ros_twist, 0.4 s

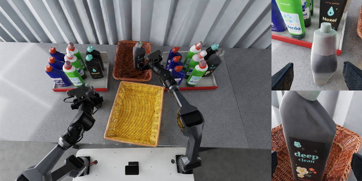R 588 -83 159, 81 46 -35, 51 -86 4, 99. L 311 220 217, 73 21 -65, 27 -96 -1, 68. Camera -4 -8 926, 44 -1 -90, -2 -100 1

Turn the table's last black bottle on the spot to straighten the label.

right_twist: {linear: {x: 0.001, y: -0.002, z: -0.001}, angular: {x: 0.00, y: -0.01, z: 0.00}}
right_gripper: {position: 0.100}
left_twist: {linear: {x: 0.002, y: 0.000, z: -0.001}, angular: {x: 0.00, y: 0.00, z: 0.00}}
left_gripper: {position: 0.069}
